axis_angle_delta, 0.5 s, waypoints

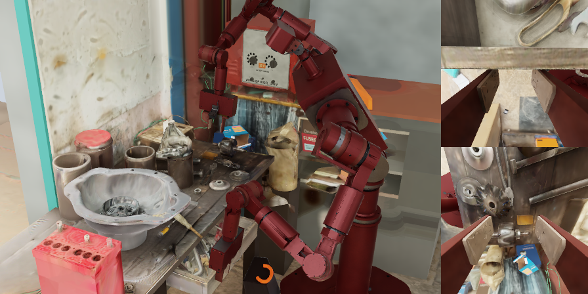R 399 -201 170, 9 3 -100, 92 -39 7, 49. L 348 425 -39, 13 -6 -99, -41 -91 0, 37. Camera 295 1782 1090, 4 -89 -45, -100 -4 0

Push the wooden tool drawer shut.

right position: 1.0 2.3 -2.0; rotation: -0.28 0.78 0.56 3.8; gripper: 4.6
left position: 2.4 -1.2 0.0; rotation: -0.35 -0.93 -0.07 2.5; gripper: 3.7
